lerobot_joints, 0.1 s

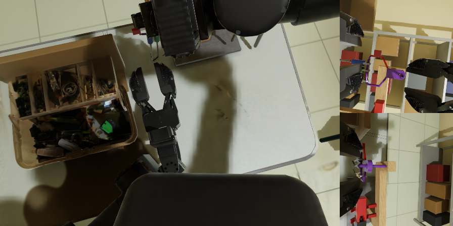R joints -123 -31 112 -119 -160 0 -71, 490 -29 292, 59 -1 -81, 3 -100 3, 40. L joints -1 23 -58 -119 8 -2 62, 414 18 186, 100 3 5, 3 -99 12, 33. Camera 156 24 780, 23 -5 -97, -23 -97 0
{"right_j1.pos": -123.1, "right_j2.pos": -31.1, "right_j3.pos": 111.9, "right_j4.pos": -118.6, "right_j5.pos": -160.2, "right_j6.pos": -0.3, "right_j7.pos": -71.2, "right_grip.pos": 49, "left_j1.pos": -0.7, "left_j2.pos": 23.4, "left_j3.pos": -57.7, "left_j4.pos": -118.7, "left_j5.pos": 8.4, "left_j6.pos": -1.5, "left_j7.pos": 61.7, "left_grip.pos": 40}

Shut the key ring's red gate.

{"right_j1.pos": -124.0, "right_j2.pos": -32.5, "right_j3.pos": 111.5, "right_j4.pos": -120.7, "right_j5.pos": -160.8, "right_j6.pos": -0.6, "right_j7.pos": -72.1, "right_grip.pos": 49, "left_j1.pos": -0.7, "left_j2.pos": 23.4, "left_j3.pos": -57.7, "left_j4.pos": -118.7, "left_j5.pos": 8.4, "left_j6.pos": -1.5, "left_j7.pos": 61.7, "left_grip.pos": 40}
